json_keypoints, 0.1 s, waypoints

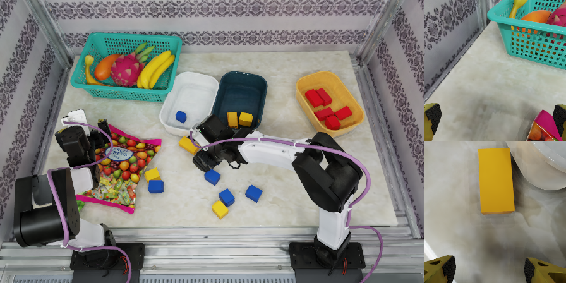R 298 31 50, 33 38 -86, 77 -64 2, 54. L 368 409 108, 88 32 -36, 32 -95 -4, 93. Camera -167 2 953, 49 1 -87, 0 -100 -1
{"right": {"points": [258.1, -14.2, 153.4, 270.0, 55.0, 49.3, 326.6, 7.5, 50.4]}, "left": {"points": [262.7, 371.2, 151.9, 386.2, 355.8, 106.1, 349.5, 462.5, 110.7]}}

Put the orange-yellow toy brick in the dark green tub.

{"right": {"points": [266.2, -7.6, 165.0, 283.7, 67.8, 65.9, 339.8, 17.9, 66.3]}, "left": {"points": [262.3, 371.7, 151.4, 386.3, 355.6, 107.1, 350.1, 462.6, 111.1]}}
